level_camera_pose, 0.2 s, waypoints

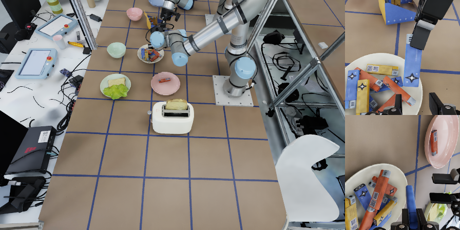R -43 841 1099, -27 69 -67, 2 -69 -72, 12. L -45 861 1009, 1 74 67, 99 -7 7, 38. Camera 999, 5 87 49, 100 -5 0
R489710525473569433502431428012 L489715502501574567599493507038

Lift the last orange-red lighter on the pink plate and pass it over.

R488710531473573438505436423000 L491716497501578562596483520038
